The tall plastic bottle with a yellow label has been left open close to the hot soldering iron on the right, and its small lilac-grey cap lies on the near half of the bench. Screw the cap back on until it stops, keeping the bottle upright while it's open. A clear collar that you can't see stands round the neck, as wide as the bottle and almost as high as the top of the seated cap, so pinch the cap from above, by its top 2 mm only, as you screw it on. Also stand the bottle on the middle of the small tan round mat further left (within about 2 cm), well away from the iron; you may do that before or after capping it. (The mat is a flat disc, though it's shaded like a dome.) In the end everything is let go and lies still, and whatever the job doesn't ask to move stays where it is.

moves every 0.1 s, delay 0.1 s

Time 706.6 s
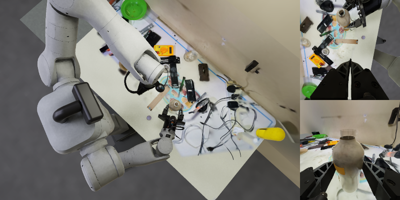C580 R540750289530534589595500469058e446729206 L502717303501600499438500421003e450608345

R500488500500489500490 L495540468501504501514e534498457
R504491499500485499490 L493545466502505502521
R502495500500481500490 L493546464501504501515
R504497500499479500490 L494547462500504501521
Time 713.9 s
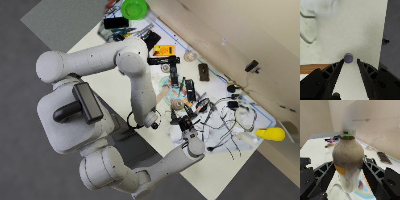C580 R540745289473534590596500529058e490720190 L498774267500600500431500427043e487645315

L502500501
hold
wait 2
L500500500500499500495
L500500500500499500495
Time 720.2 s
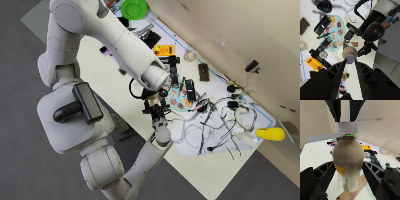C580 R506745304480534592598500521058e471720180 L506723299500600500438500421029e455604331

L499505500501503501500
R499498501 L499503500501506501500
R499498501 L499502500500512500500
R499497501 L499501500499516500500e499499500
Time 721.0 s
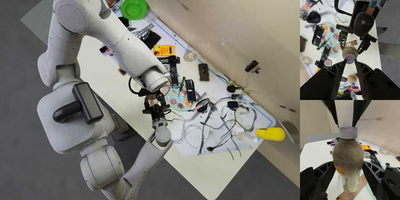C580 R506745304480534592598500521058e471720180 L506725299500600501413501450029e457605331

L499501499499524501500
L500502499499525501500
L500502500500524500500
L499501500500524500500
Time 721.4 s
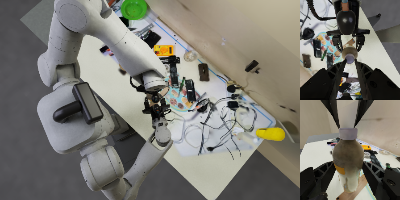C580 R506745304480534592598500521058e471720180 L506725299500600500401500485029e457605332

L499501500500525500500
L499501500500525500500
L499501500500525500500
L500500500500500500500
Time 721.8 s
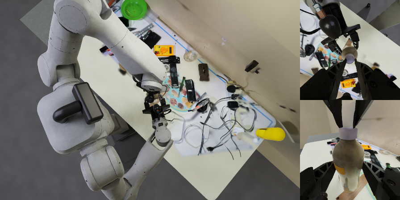C580 R506745304480535592598500521058e471720180 L506725299500600500402500522029e457605331

L500500500500500500500
L500500500500506500500
L500499500500503500500
hold
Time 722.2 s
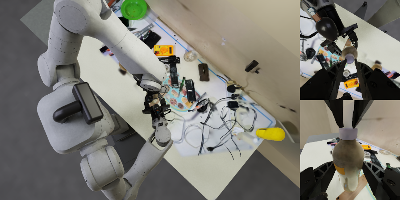C580 R506745304480534592598500521058e471720180 L506725299500600500403500526029e457605331

hold
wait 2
L500500500500503500500
L500500500500506500500
L500500500500511500500
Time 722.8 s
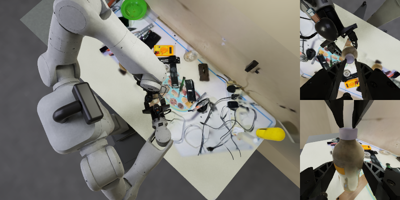C580 R506745304480534592598500521058e471720180 L506725299500600500404500529029e457604331

L500501500500515500500
L500501500500519500500
L500501500500522500500
L500500500500522500500
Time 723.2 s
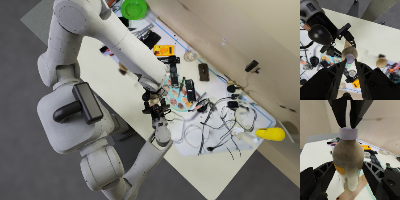C580 R506745304480534592598500521058e471720180 L506725299500600499414500551029e457604331

L500500500500522500500
L499501501500523500500
L499501500500523500500
L499501500500522500500
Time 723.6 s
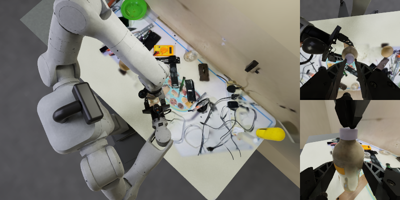C580 R506745304480534592598500521058e471720180 L506725299500600499436501577029e457604331

L499501500500522500500
L499501500500513500500
L498502500500503501500
L498502500
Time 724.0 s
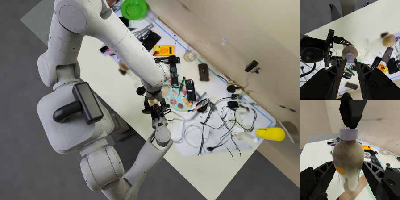C580 R506745304480534592598500522058e471720180 L506725300501600500455501590029e457605331

L498502500
L500500500
hold
hold
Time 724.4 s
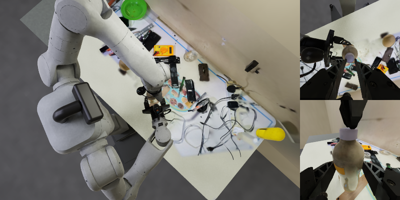C580 R506745304480534592598500522058e471720180 L506725300500600500456500590029e457605331

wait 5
L500500500500502499500
L500500500500503499500
L499500500500505500500
L499500500500508500500
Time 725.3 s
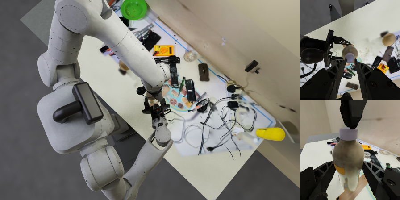C580 R506745304480534592598500521058e471720180 L506725300500600500459500591029e457605331

L499500500500510500500
L499501500500511500500
L499501500500512501500
L498501500499512501500
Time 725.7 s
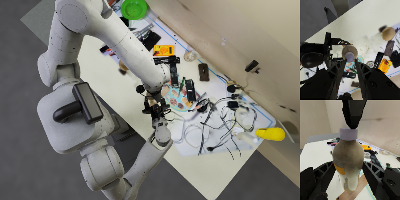C580 R506745304480534592598500522058e471720180 L507725300501600500472500596028e457605332

L498501500499512500500
L497501500500512500500
L497501500500507501500
L496502500
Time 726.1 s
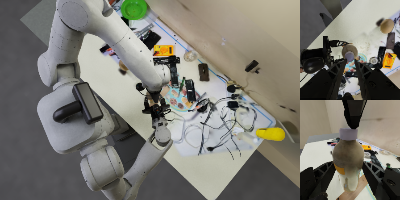C580 R505745304480534592598500522058e471720180 L507724300501600500488500599027e458606334

L497502500500500501505
L497502500
L500500500
hold
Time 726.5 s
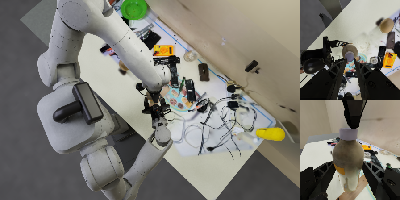C580 R505745304479534592598500522058e471720180 L507725300501600500489500599026e458607334

hold
hold
hold
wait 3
L499500500500500499520
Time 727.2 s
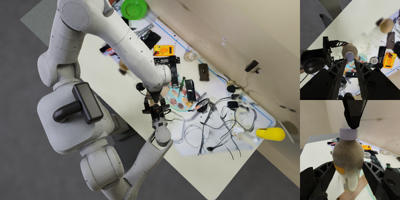C580 R506745304480534592598500522058e471720180 L507724300501600500489500599026e458607334

L499500500500500499520
L500500500500500500513
R498499500 L503499500
R498499500 L503499500
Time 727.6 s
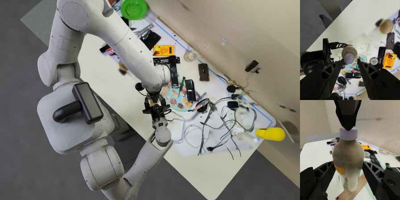C580 R506745304480535592598500521058e471720180 L506725300500600500489500599045e458607334

R498499500 L503499500
L503500500
L503494500
L503488500
L504477506500497498500
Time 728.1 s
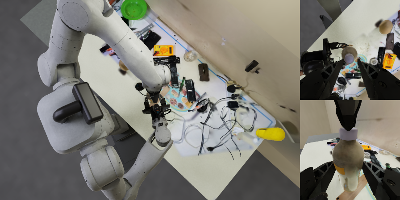C580 R506745304480534592598500521058e471720180 L506724300499600500489500599045e457606334

R501502500 L506469512500495498500
R496502507 L507469532500487498500
R491500515500497500490 L508474548500480497500
R482498531500492500490 L507477560500477497500
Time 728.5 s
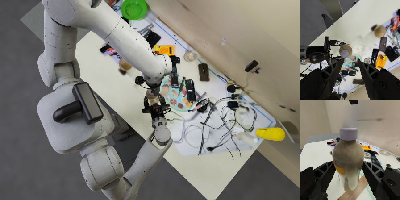C580 R505745306479534592597500522058e472721182 L506714308499600500477500597045e449602336

R476498543499489500490 L507478563500476498500
R471496550500488500490 L507479565500474498500
R471496552500488500490 L507479565501474498500
R469497551500488500490 L506480563501475498500
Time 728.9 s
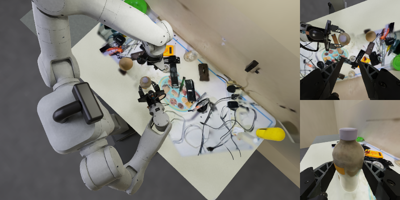C580 R494743323466534587593500536058e478726196 L507707333499600500445499584045e440601342

R467497550500488500490 L506481561500476498500
R463500546500490500490e502507549 L505485546500482498500
R461502544500491499490e496505547 L504489532501488498500
R458504542500492500490 L503494515501494499500
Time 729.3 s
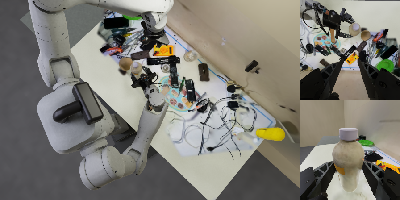C580 R480743342453534581586500550058e482729215 L508701353499600500424499565045e437602345

R459504542499492500490 L503497507
R464507535499494500490 L503498502
R471509529500495500490 L503498502e497503506
R483511517 L503498502e497503506
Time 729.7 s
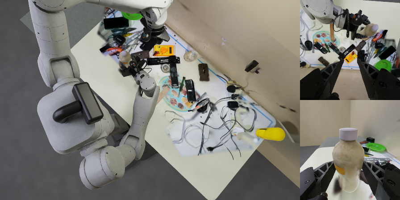C580 R465744358444534576581500559058e480729230 L508700356499600501422499563045e437602346

R491509510 L503499501
R498506504 L503499501
R499503502 L503498501
L502498501
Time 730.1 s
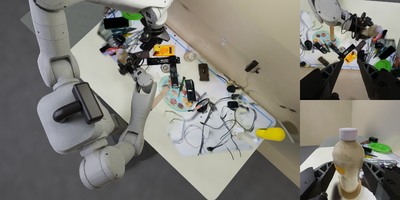C580 R461747361443534575580500560058e479728235 L508700356499600501422499562045e437603347

L502498501
L502498501
L503498502
L503498502
L502498501
L502499501
L502499501
L502499501
L502498501
L502498501
L502499500
L502499500
L502499500
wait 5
R500501500
R500503500
R500504500
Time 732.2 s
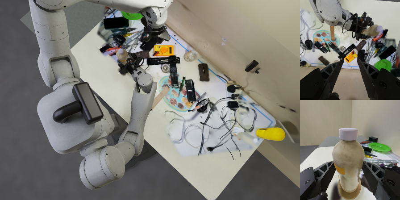C580 R461747361443534575580500560058e479728235 L508700356500600501422500562045e437603347

R500504500
R499504499
R499504499
R499505499
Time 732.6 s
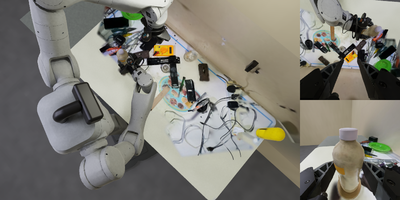C580 R461748362443534575580500560058e479728235 L508700356500600501422500562045e437603347

R500505499
R500505499
R500505500
R500507499
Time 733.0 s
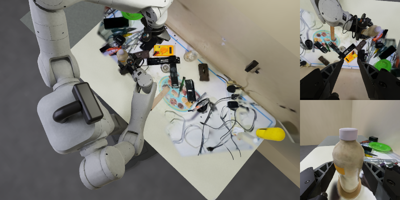C580 R461749362443533575580499560058e479728235 L508700356500600501422500562045e437603347

R500500500500500500490
hold
hold
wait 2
R500501500500500500525
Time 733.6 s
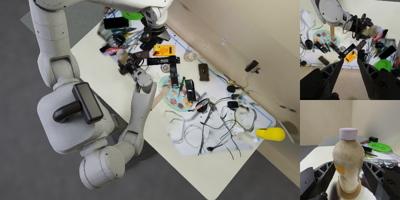C580 R461749362443533575580499560058e479728235 L508700356500600501422500562045e437603347

R500501500500500500525
R500501500500500500521
R500501500500500500505
hold
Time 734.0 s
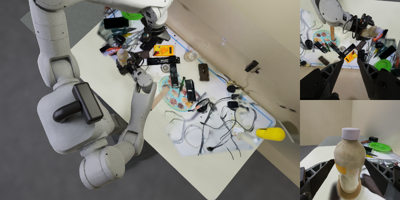C580 R461750362443533575580499560081e479728235 L508700356500600501422500562045e437603347

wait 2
R503498496
R506496492
R512492483
R516489477
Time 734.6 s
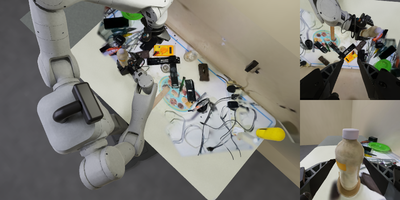C580 R463748359443533575580499561082e481729232 L508700356500600501422500562045e437603347

R519486475
R518484476
R514487482
R509491488
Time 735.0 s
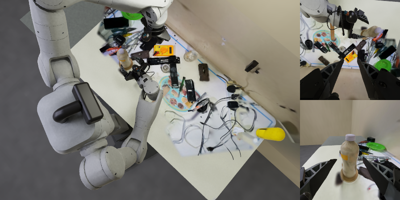C580 R470743350443533575580499560082e483729226 L508700356500600501422500562045e437603347

R503495494
R501498498
hold
hold
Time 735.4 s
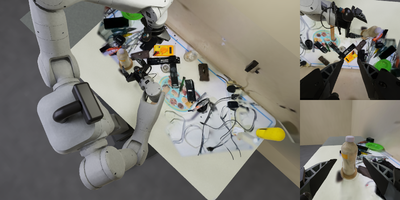C580 R471742349444533576580499560082e484729224 L508700356500600501422500562045e437603347

hold
hold
hold
hold
